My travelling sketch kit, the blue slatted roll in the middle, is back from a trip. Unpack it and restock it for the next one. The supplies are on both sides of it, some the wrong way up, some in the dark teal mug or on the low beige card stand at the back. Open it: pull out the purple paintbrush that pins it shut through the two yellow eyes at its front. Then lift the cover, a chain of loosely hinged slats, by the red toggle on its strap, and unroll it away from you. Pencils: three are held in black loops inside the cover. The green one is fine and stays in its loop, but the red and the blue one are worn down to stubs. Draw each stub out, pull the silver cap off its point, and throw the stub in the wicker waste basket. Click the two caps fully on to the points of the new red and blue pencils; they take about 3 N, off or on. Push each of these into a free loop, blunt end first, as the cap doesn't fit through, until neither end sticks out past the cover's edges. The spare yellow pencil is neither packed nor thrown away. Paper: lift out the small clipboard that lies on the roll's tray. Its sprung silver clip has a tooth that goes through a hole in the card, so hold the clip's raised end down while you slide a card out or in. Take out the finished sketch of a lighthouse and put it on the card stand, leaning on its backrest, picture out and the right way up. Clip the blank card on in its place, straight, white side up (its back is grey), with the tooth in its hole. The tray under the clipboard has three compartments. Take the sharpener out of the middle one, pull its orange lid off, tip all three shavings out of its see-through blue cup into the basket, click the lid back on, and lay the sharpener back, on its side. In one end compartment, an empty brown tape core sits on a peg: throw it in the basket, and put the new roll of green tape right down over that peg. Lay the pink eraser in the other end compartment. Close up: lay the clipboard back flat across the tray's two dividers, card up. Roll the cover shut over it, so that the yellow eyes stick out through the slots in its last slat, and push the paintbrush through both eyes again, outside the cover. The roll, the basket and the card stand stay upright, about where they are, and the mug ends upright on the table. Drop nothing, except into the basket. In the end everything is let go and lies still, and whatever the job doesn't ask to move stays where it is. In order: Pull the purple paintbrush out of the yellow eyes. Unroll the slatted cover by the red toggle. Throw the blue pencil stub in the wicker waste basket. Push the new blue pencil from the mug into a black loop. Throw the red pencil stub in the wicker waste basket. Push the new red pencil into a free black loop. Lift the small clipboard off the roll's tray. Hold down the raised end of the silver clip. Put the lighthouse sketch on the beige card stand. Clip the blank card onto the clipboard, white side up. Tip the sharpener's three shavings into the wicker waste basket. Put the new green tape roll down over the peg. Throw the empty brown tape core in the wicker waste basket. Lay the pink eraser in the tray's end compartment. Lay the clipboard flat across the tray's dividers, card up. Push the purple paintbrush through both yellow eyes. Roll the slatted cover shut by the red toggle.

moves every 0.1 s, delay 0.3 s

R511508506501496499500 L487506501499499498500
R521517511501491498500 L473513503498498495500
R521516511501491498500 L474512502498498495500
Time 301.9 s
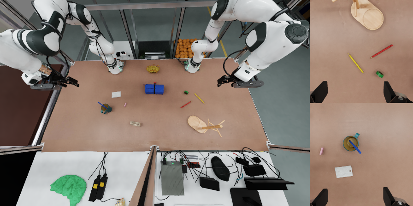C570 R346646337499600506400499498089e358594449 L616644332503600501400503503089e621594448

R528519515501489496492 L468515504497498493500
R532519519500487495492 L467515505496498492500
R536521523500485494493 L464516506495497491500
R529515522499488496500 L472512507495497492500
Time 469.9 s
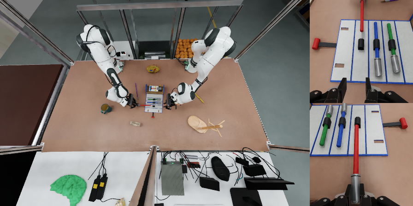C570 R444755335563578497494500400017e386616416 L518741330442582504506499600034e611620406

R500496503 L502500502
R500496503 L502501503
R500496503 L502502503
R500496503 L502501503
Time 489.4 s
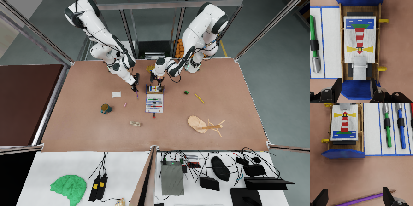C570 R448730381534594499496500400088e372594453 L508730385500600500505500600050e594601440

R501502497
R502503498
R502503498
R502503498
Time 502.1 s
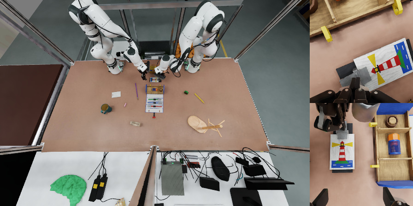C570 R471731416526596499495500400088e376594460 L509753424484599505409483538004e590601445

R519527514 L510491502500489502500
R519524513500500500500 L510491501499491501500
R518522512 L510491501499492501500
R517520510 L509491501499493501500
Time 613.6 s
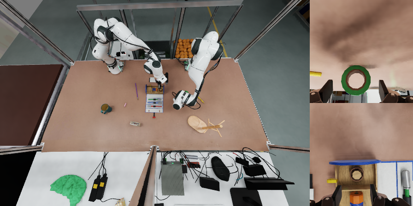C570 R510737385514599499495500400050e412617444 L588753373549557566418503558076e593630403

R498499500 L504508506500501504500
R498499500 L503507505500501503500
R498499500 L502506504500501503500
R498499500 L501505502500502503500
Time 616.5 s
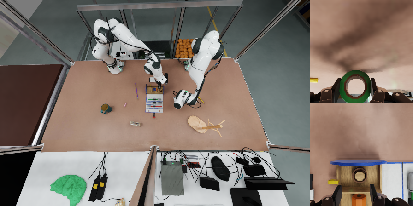C570 R510744387514599500497501400050e414619443 L590755375548558566419500559050e594629403

R514525493 L500495500
R513519494500501499500 L500490500
R512514494 L500477500
R513511494 L500463500
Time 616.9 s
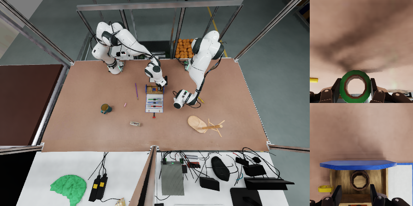C570 R510754387513599500497500400050e417623441 L590755375548558566419500559050e594629404

R514509494 L501451502
R514509494 L501444503
R513509494 L501443504
R512509495 L502456505
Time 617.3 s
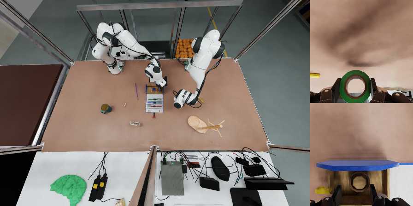C570 R509755387513599500497500400050e418625441 L589749374548559565419500559050e595626406

R510507495500501499460 L502473506
R508504496500501499460 L502487506
R504500497500500499460 L501496506
R501498499500500500465 L501498506
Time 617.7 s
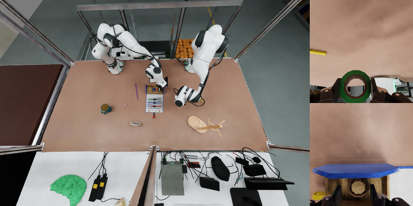C570 R512757386513599500496500400048e419626440 L589735374548560564419501559050e597620410

R499498500500500500465 L500498504
R499498500500500500465 L500497503
R499498500 L499497503
R499498500 L499498502
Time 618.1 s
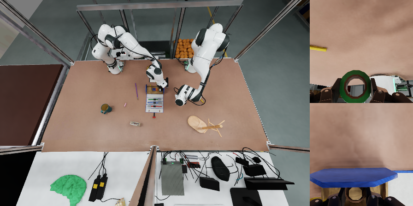C570 R513758386514599500496500400035e420628440 L590735374548560565419501559050e598618411

R499498500 L499499501
R499498500
R496492501
R494487502499500501490 L498500500
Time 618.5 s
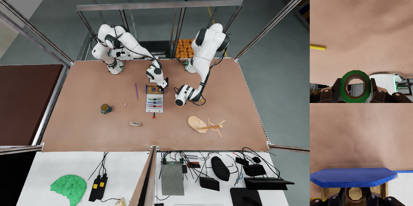C570 R513758386514599500496501400035e420628440 L590734375548558565419500559050e598618411

R492480502 L498500500
R490474503 L498500500
R490461506 L498500500
R489451509500500501490 L498500500
R488456510 L498500500
R481461523501501502490 L498500500
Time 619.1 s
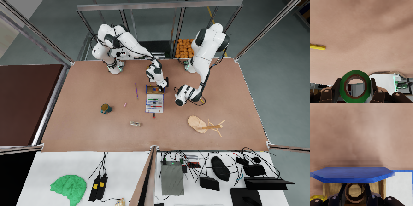C570 R513755385515599499496500400035e419627440 L590734375548558565420500559050e598618411

R475470535501502503490
R470474546502504504490
R471482540501504504490
R470481543501505505490
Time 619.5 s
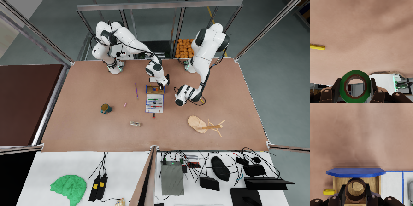C570 R515743385517599500496501400035e416621442 L590734375548558566419500559050e598618411

R469480543501505505490
R467478547501506505490
R470481538501505504490
R466480539500505504490
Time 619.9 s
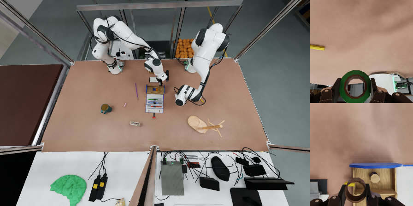C570 R512737397516599502494503400035e411614447 L589734375548559566419500559050e598618411

R462480540500505504490
R459479544501505505490
R463483537500504504490
R460482537500503505490
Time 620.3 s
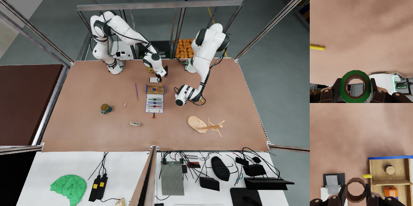C570 R509732407516599504490505401035e406609451 L589734375548559566419500559050e598618411

R456483537499502505490
R451482540499502505490
R457485533499502505490
R457488537499501505490
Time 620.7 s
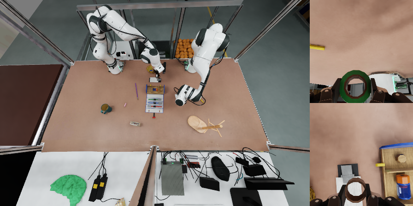C570 R504728416514599505488506401035e399604455 L589734375548559566419500559050e598618411

R457491540498501505490
R456494545498501506490
R462496536498501505490
R471502537497500505490
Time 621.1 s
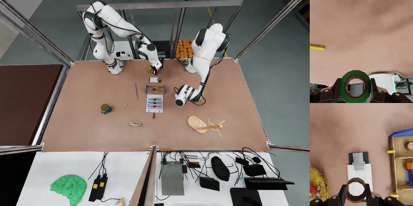C570 R497725424512599506488507401035e393600457 L589734375548559566419500559050e598618411

R478508538497499505490
R484514543496498505490
R486512535496499504490
R491516533496498504490
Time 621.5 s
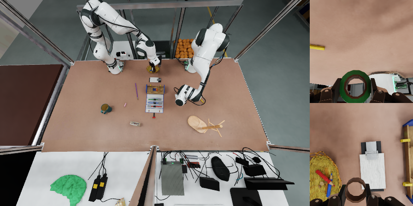C570 R492725435509599506489507401035e389598460 L589734375548559566419500559050e598618411

R496521532495498504490
R501526535495498504490
R501524528495499503490
R505527528495499503490
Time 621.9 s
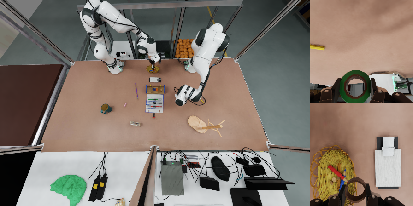C570 R491728447505600505493506400035e390598462 L589734375548559566419500559050e598618411

R507529528495499503490
R508526525496499503490
R507531519496499502490
R505533510496500501490
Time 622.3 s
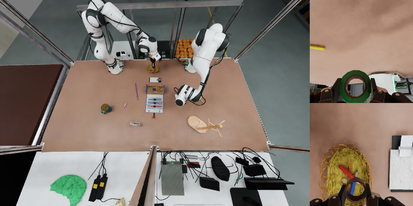C570 R492735456502600503496503400035e394600464 L589734375548558566419500559050e597618411

R502528503496501501490
R500519501497501501521
R500510501497501501521
R500503501497501500521
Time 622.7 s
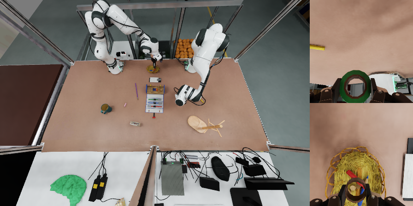C570 R494743461500600503497503400035e400603465 L589734375548558566419500559050e597618411

R500501501497501500514
R498501501497501500500
R497502501497501500500
R497502502
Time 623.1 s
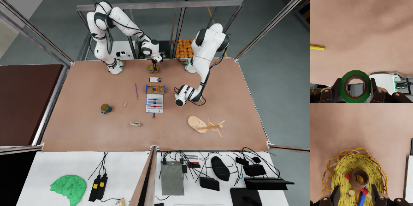C570 R494745461500600503497503400056e402605465 L589734375548559566419500559050e597618411

R497502502
R497502501
R497502500
R497502499
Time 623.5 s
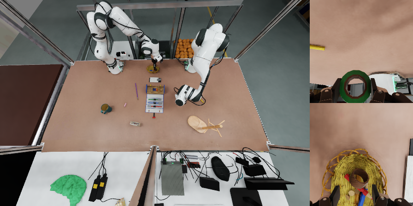C570 R494745461500600500497500400056e402605465 L589734375548559566419500559050e597618411

R497501499
R498494499
R499488499
R499487499
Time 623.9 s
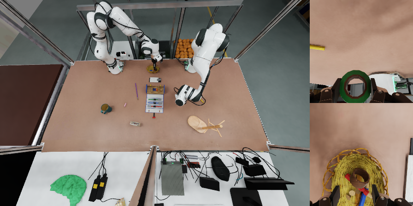C570 R494745462500600500496500400056e402605465 L589734375548559566419500559050e597618411

R499483499
R499479499
R499477499
R498476499
R496476499
R495477499
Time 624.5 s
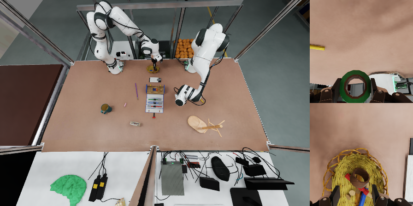C570 R495744461501600500496500400056e401604465 L589734375548558566419500559050e597618411

R495478500
R495481500
R495484500
R495486500
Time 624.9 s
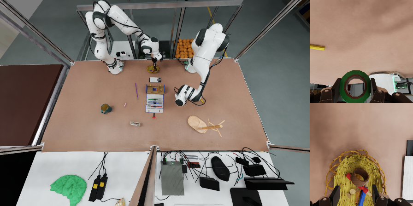C570 R495741461502600500496500400056e400603465 L589734375548558566419500559050e597618411

R495488500
R496489500
R498491499
R500495499
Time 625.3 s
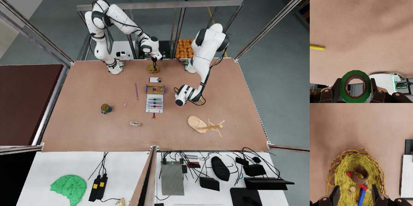C570 R494739461501600500496500400056e399603465 L589734375548558566419500559050e597618411

hold
R500502499
R500503500
R501503500
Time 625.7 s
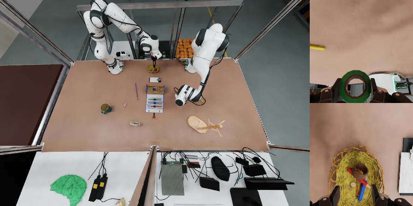C570 R494736461500600500496500400056e397601465 L589734375548558566419500559050e597618411

R501503500
R501503500
R501503500
R501503500
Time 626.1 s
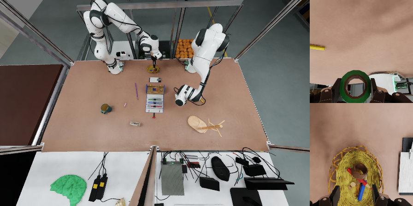C570 R494736461500600500496500400056e396601464 L589734375548558566419500559050e597618411

R501503500
R501503500
R491504489503500499500 L490495499496496498490
R481505478505501498500 L481490498492493496490
R473505469508501497500 L473485497489491495490
R467502465509501496500 L470480497487490495490
R464498465510500494500 L469477498487490494490
R472492477507500494500 L480480499490492496490
R471490479507500494500 L481481499490492496490
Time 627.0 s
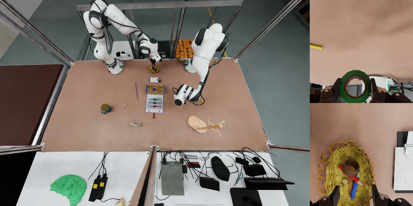C570 R488740453499600505494505400056e395601462 L582733374545562565415508552050e596618412

R470490479507500494500 L480481499489491496490
R467492474508500493500 L476480499487489495490
R473492478506500494500 L482484499490492496490
R472493475505500494500 L481483499489492496490
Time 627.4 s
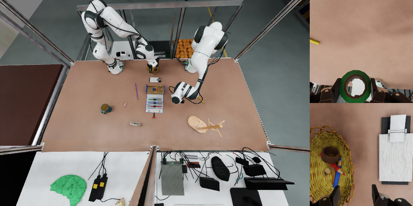C570 R481740444502599513493513401056e392599459 L574728374542566562411517543050e595616415

R471493474506500494500 L479483499488491496490
R467493471507500493500 L475481499487489495490
R473492478506500494500 L481485498489492497490
R471492477506501494505 L480484498489492497490
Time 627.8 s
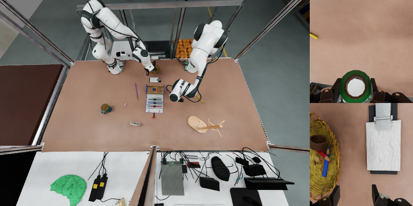C570 R473741436504598520493520402056e388598457 L567724374540570559409525533050e594614418

R470491478507501494505 L479484498488491497490
R467491475508501493500 L475482498486489496490
R473491480506500494500 L481486497489492497490
R473491478504501492500 L479485498488492497490
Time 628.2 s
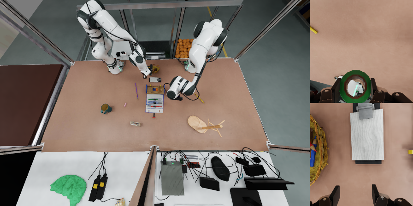C570 R466742427508596525492526404060e386598454 L560720374539574555408532522050e593613420

R473491478502502489500 L478485498487491497490
R469491475502503487500 L474483498485489496490
R474491481500502489500 L480486497488492497490
R473491478499503488500 L480485498488493497490
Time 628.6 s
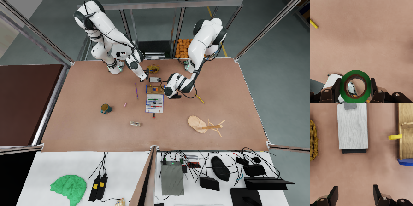C570 R459743419512595530492531405060e384597452 L554716374538577552408537513050e592612422

R473492476499503487500 L479485498487493496490
R470493471498504486500 L476483497485492495490
R475493477498503489500 L482486497487494496490
R474493475498504489500 L482485497486495495490
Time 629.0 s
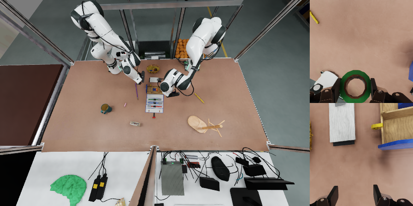C570 R451743410522592532492534406060e380597450 L546712374538580546410543499050e590611425

R475492475498504488500 L482484496485494494490
R472492471498504486500 L480482495484493492490e497497507
R477492479499503488500 L487485493486496494490e499498505
R475493478499503488500 L487484493486496493490
